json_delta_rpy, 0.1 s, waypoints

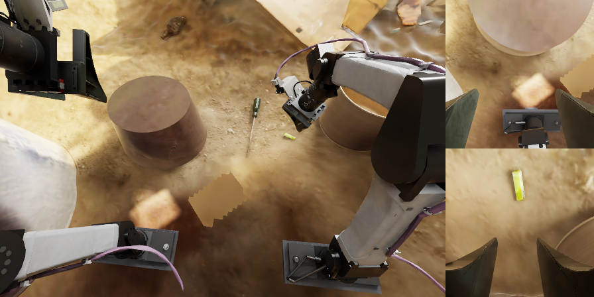R 403 -225 106, 14 14 -98, 76 -65 1, 44. L 274 302 389, 49 1 -87, -2 -100 -2, 87. Camera 48 -18 647, 42 10 -90, 8 -99 -7

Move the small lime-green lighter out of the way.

{"right": {"position": {"x": 9.0, "y": 6.7, "z": -13.0}, "rotation": {"roll": -0.7, "pitch": -0.5, "yaw": 3.4}, "grip": 0.50}}
